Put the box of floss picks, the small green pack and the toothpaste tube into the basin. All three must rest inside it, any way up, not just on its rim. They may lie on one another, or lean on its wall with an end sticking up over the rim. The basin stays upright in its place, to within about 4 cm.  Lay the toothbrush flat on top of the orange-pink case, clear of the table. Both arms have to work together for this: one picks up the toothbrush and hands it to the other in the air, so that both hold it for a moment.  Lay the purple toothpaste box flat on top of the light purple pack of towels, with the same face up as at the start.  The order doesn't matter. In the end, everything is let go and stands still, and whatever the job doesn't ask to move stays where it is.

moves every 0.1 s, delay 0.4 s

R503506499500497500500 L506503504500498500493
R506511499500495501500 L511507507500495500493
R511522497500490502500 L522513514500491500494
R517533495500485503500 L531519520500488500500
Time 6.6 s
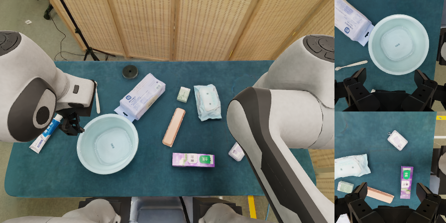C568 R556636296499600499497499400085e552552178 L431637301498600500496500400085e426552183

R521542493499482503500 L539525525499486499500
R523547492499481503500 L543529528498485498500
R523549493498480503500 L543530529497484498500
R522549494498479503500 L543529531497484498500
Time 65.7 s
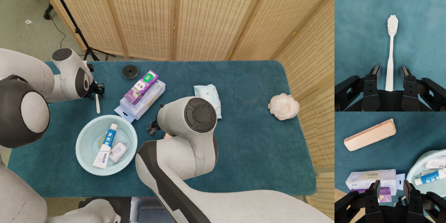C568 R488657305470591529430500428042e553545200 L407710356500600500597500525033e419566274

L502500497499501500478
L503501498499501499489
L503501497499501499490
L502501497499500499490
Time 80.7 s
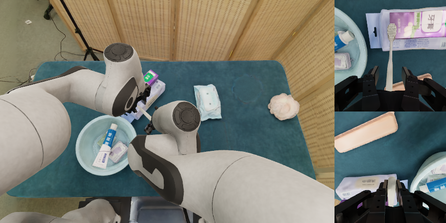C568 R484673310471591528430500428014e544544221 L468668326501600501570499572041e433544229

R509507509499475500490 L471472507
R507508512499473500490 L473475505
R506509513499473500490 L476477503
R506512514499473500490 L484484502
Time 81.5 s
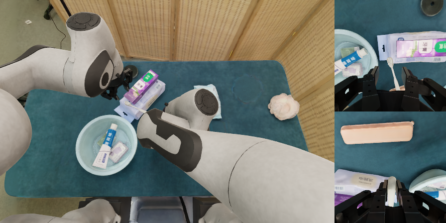C568 R491674313462591517461501408014e547544223 L453652331501600501570499572041e430544223

R513520519498472498490 L499500502
R515521518498472497490 L499500502
R516521518498471496490 L499500503
R517521518498471496490 L500501503
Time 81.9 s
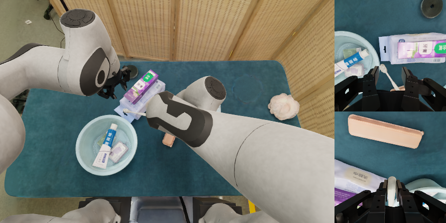C568 R493676315457590507487501401014e546545228 L453651331501600501570499572041e429544221

R517521517498471496490 L501502503
R517521517498471496490 L501503502
R518522516498471496490 L502504502
R519522516498471496490 L501504502
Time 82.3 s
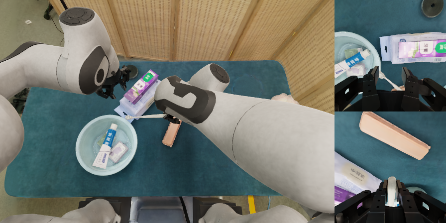C568 R497678319457590495515502401014e544547235 L452650331501600500571500571041e430544221

R520522516498470496490 L501503502
R520522516498470496490 L500501502
R521521516498471496490
R521521516497471496490
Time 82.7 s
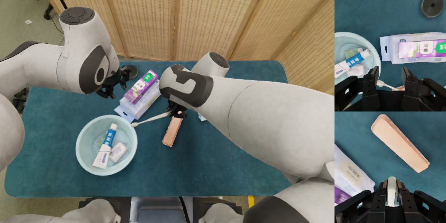C568 R500680322459590486538503408014e542549241 L452650331500600500571500571041e430544222

R522521515497471496490
R517519512497479496490
R517518512497480496490
R516517510497481495490
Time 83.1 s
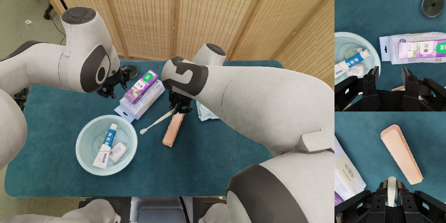C568 R505683326466591476565504424014e540552249 L452651332500600499571500571041e430544223

R516516509497481495490
R514514507498486496490
R514514507498487496490
R515514506497486496490
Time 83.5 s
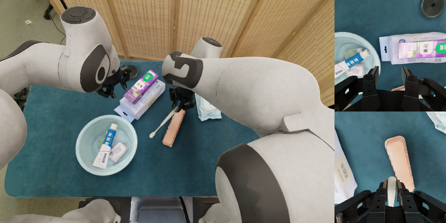C568 R508686329472591469579504439014e539555254 L453651332500600499571500571041e430544223

R516514506497485496490
R515514508497484496490
R513514507497488496490
R511513505497492496490
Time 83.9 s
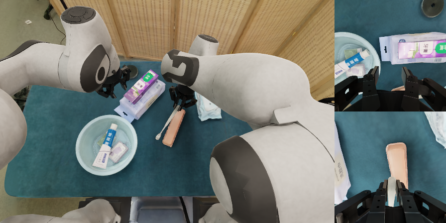C568 R510687330476591467585504448014e538557256 L453651332500600499571500571041e430544223

R509512503497495496490
R509511502497496496490
R508510501497496496490
R508510501497496496490
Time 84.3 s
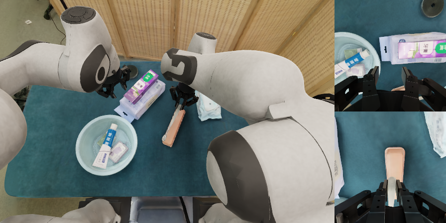C568 R512688332480591465591504458014e537558258 L453651332500600499571500571041e430544223

R506509502498498497490
R504507502498499498490
R502504502
hold
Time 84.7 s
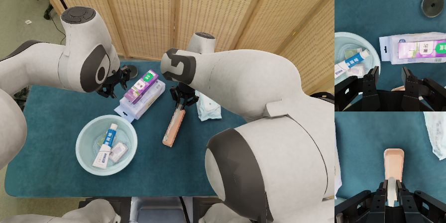C568 R513689332482591463592502461014e537559260 L453651332500600499571500571041e430544223

hold
R499497499
R499497498
R500497498
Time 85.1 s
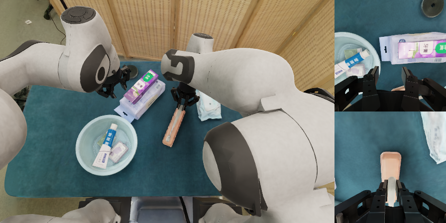C568 R514691333484591461593500462014e537561262 L453651332500600499571500571041e430544223

R500498498
R500498498
R500498498
R500498498
R500498498
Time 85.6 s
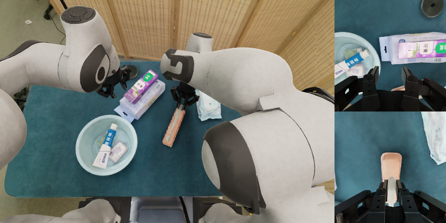C568 R514691333484591461593500462014e537561262 L453651332500600499571500571041e430544223

R500503498
R500508499
R500515500
R500521500
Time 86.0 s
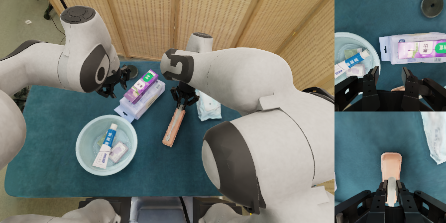C568 R514691333484591461592500462014e536561263 L452651331500600499571500571041e430544223

R501524501
R501526502
R501526503
R500524504
R500519504
R499517505
R499517505
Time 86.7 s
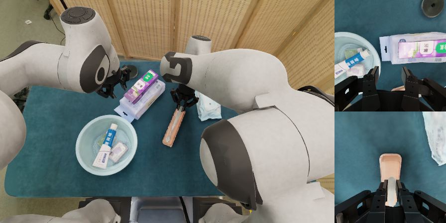C568 R514695332485591461592499462014e536563264 L452651331500600499571500571041e430544223

R499515505
R499516505
R499517505
R498515505
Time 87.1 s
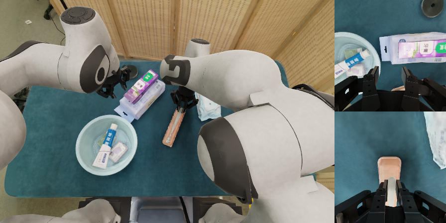C568 R514698332486591460592498462014e535564265 L452651331500600500571500571041e430544223

R498514505
R498512505
R498511506
R498511506
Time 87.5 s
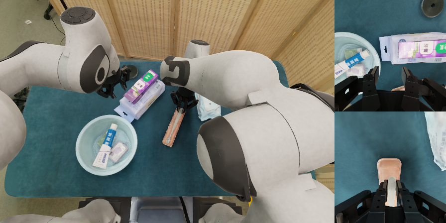C568 R514699332486591460592498462014e535564266 L452651331500600500571500571041e430544223

R498510505
R498508504501500502520
R497504503501500502520
R497500503501500501520
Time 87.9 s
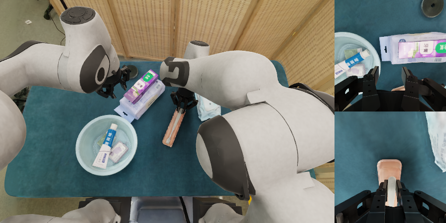C568 R514701332486591461592498461014e535565267 L452651331500600500571500571041e430544223

R497498502500500501511
R498498501
hold
hold
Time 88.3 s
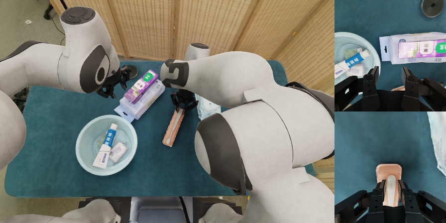C568 R514703333485591462592499462034e535566268 L452651331500600500571500571041e430544223

hold
hold
hold
hold
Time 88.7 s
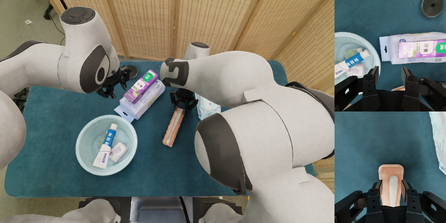C568 R514703333484591462592500462034e535566268 L452651331500600500571500571041e430544223

hold
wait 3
R502494503
R503488505
R505476509
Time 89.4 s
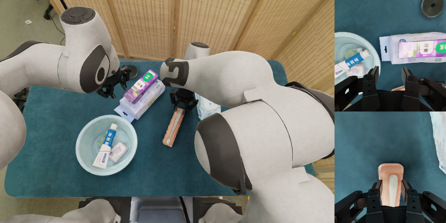C568 R514702333484591461592500462034e535566268 L452651331500600500571500571041e430544223

R508465512
R509455510
R510448507
R510447502
R510449498501500497500
R510464495501501496500
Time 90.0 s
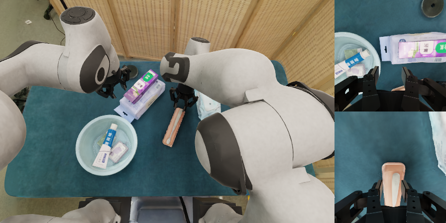C568 R513697337483590461592501462034e536565267 L452651332500600500571500571041e430544223

R511478494501501495500
R511490494501501494500
R512497493500501494500
R512498492500501494500
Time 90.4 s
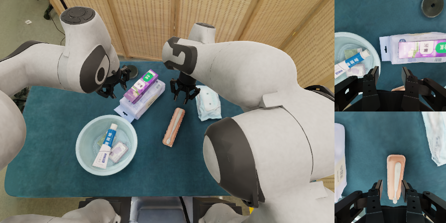C568 R513684339480590461593504462034e537562264 L452651332500600500571500571041e430544223

R512498492500501494500
R509498493500501496500
R506497494
R503496496
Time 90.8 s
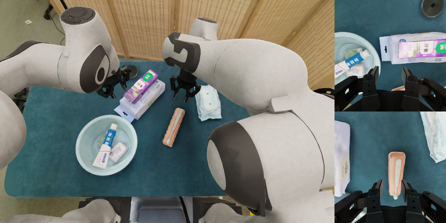C568 R513681339481590462593503462034e538560262 L452651331500600500571500571041e430544223

R501496498
R500497500
hold
R500502502
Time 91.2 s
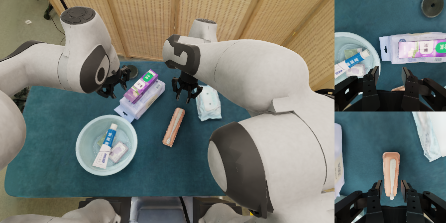C568 R515681337484591461592500462034e539560261 L452651331500600500571500571041e430544223

R500503502
R500503502
R499503502
R499502502
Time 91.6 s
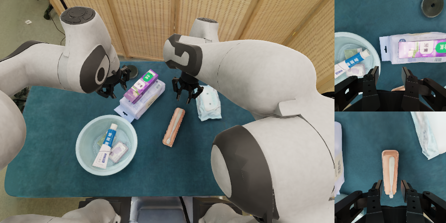C568 R516680337484591462592500461034e539559259 L452651331500600500571500571041e430544223

R499502502
R499502501
R499502501
R499502501
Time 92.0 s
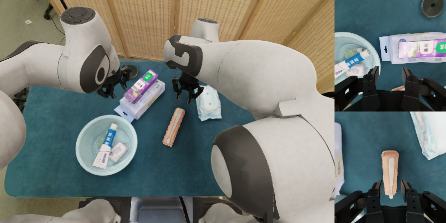C568 R516680337484591462592500461034e539559259 L452651331500600500571500571041e430544223

R499502501
R499502502
R500502502
R500502502
R500501502
hold
R499499502
R499499502
R499499502
